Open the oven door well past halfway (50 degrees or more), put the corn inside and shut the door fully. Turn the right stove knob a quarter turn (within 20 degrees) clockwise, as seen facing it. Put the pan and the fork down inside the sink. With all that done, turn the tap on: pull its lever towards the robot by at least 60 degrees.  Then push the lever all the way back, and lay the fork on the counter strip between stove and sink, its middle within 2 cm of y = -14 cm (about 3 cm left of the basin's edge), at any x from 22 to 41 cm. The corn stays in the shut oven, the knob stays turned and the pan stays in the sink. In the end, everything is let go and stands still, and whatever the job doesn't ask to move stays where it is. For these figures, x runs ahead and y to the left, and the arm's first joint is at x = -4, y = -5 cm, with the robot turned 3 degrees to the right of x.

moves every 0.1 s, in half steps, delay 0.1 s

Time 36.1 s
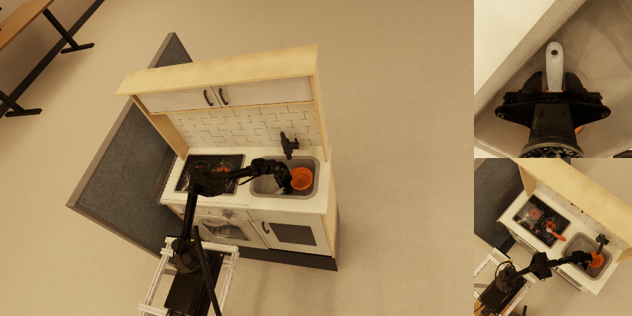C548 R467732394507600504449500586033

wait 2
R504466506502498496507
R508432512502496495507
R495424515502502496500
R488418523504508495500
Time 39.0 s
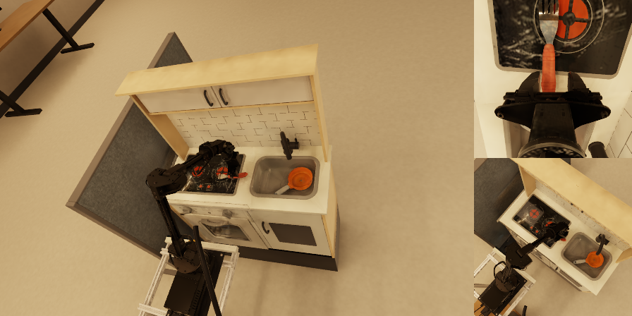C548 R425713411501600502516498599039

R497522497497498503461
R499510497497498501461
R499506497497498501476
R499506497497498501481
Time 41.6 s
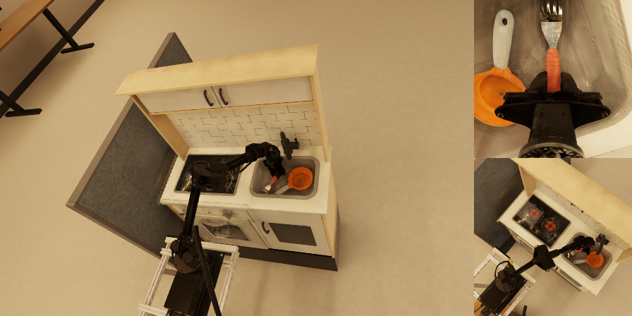C548 R460731411499600499425500566020

R502510501503502499517
R502500501503502499517
R504498500503500499513
R503496499
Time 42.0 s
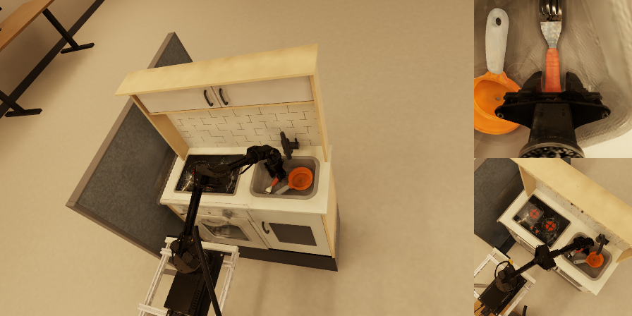C548 R460734411499600500425500566034

R504494500
R504494500
R504494502
R504496502
R501496503
R500498500
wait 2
R499464497498502499500
R500428496496502498500
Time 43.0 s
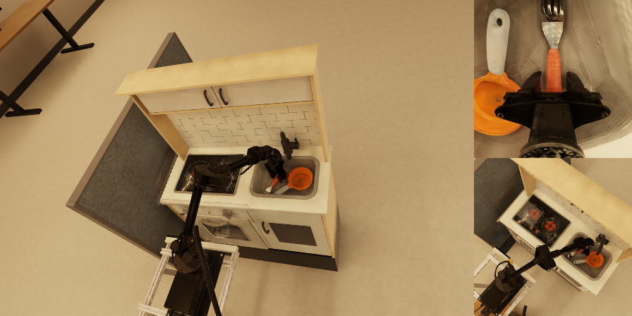C548 R460734411499600500425500566035

R488422493506524507489
R474432489516546518489
R467450481521568531494
R468462477522582538500
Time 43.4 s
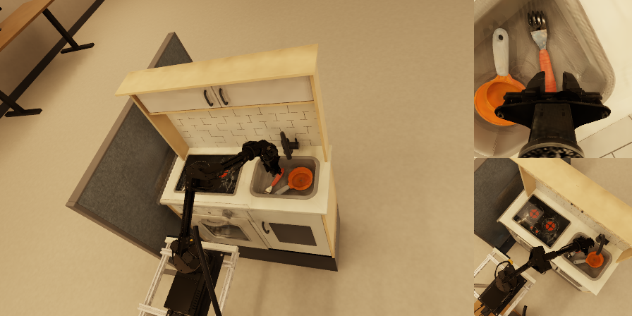C548 R456722410491599509441487580025

R481470474517584545500
R489476471512582551500
R514486473513578556500
R531494474515572559500
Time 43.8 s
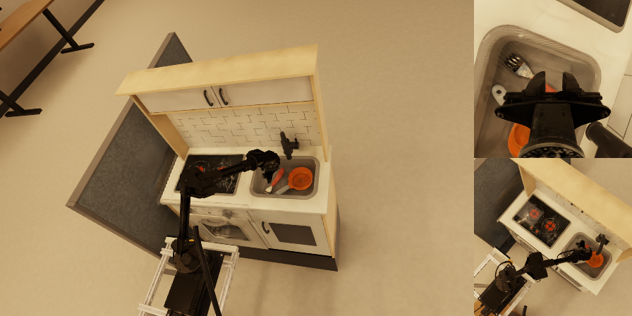C548 R451717406470589534503465594025

R552500472519566561500
R565504467523562562500
R576498477528558556500
R582492484533556554500
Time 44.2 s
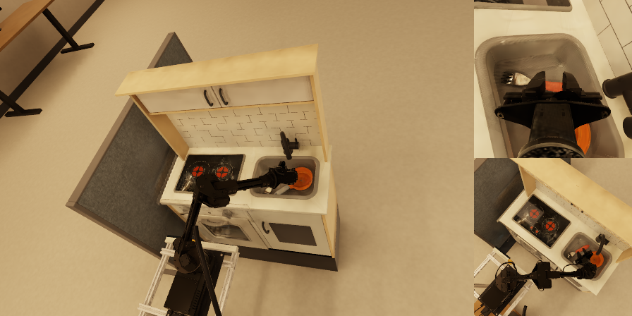C548 R460715403458564564558464573025

R582484503539552550500
R580478518541550546500
R572472545542544545500
R565466566544538544500
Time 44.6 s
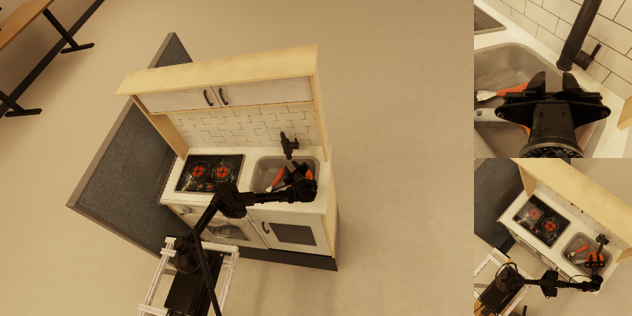C548 R477709405473527593591474534025

R539474576531524538500
R514482583519512530500
R490488581510500522500
R478494574500494515500
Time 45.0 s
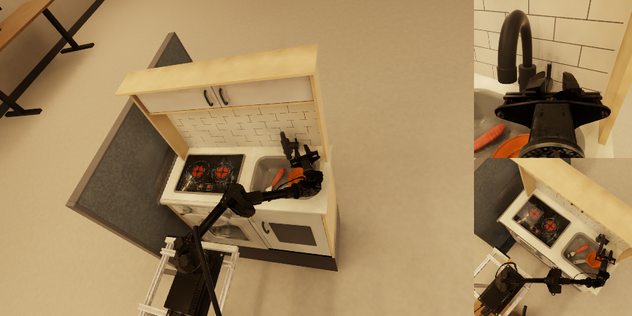C548 R486702418488500599599493512025

R479498557497496512500
R485498544500498509500
R489498526
R493500512
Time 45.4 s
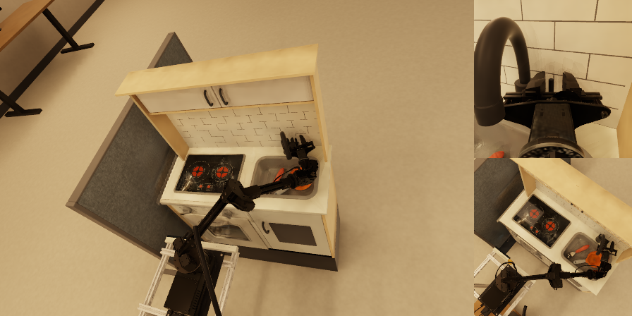C548 R484701427487500599599499513025

R495500507
R496500505
R498500504
R496500505
R498500504
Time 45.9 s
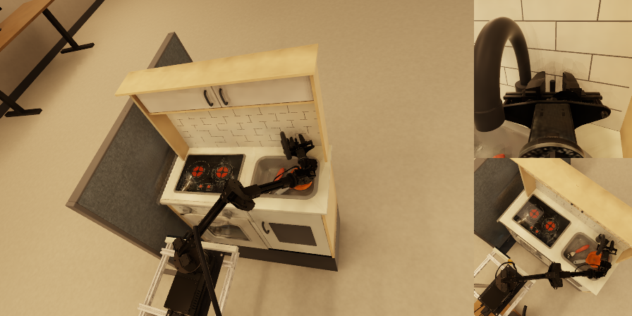C548 R484701428486500599599500514025

R498500504
hold
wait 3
R503500493500500500495
R506504485498498499495
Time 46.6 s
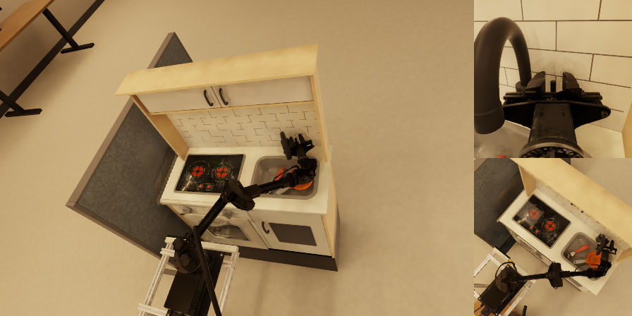C548 R483701428486500599599501514024

R505502489498498499492
R503500493501500498492
R496504489500498491492
R493506482501498483494
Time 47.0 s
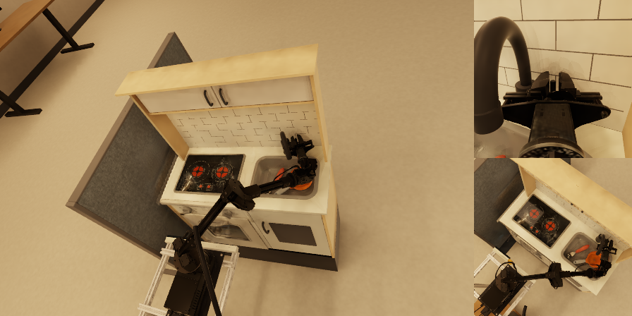C548 R484702428486500599599500514014

R495506476502500475495
R496506470503500473495
R495508472499498467495
R496514470494498458495
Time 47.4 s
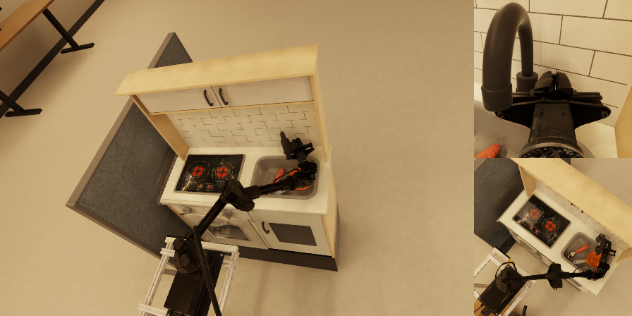C548 R483703426488500599599490512008

R494518469489494445495
R492522468485492434506
R491526470485490419500
R494522478490490423500
